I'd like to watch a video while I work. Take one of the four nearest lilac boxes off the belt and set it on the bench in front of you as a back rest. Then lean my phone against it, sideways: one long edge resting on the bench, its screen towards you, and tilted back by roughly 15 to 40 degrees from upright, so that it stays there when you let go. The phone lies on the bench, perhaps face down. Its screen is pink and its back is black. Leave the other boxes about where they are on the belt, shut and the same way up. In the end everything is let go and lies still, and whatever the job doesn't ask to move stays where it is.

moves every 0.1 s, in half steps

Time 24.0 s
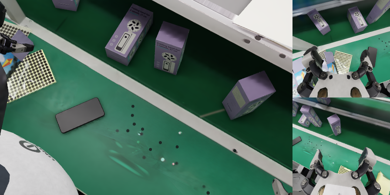C571 R581663260514559579598503480121e521662162 L413691365561561550565497424120e355676257

R499510514503496501500
R500522526506492501500
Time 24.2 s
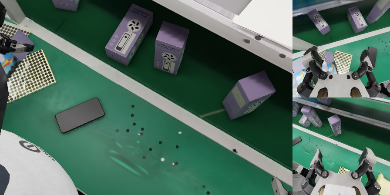C571 R581664261513558580598503482121e521663163 L413691365561561550565497424120e355676257

R498548555512482500500
R500566580517474501500e527502521
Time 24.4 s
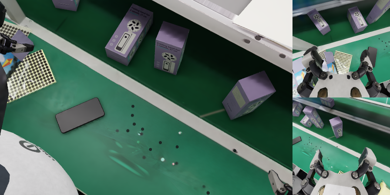C571 R581669268507553584599503490121e523663164 L413691365561561550565497424120e355676257

R497580591517472504500e540502534
R498584593517470504500
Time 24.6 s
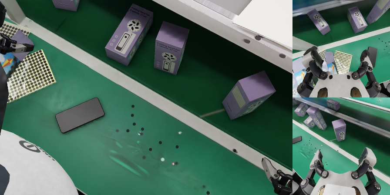C571 R581677278497548588600504501121e526664168 L413691365561561550565497424120e355676257

R498584597518470503500
R501582598518470503500
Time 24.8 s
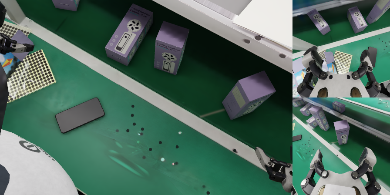C571 R581685287487542590599504513121e531666176 L413691365561561550565497424120e355676257

R500558577517478504500e539510572
R502536557512486504500e551470534
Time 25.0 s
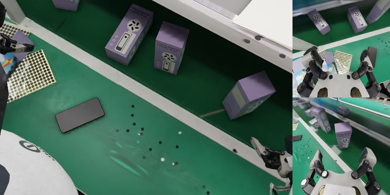C571 R580690294481537591598505519121e533668182 L413691365561561550565497424120e355676257

R502534541507486500500
R501542537504486500500
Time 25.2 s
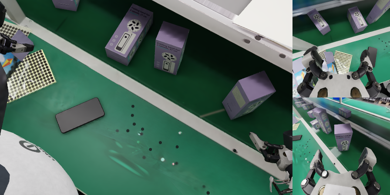C571 R580693299475533591597504525121e540662185 L413691365561561550565497424120e355676257

R501538537504488500500
R503532536504488500500
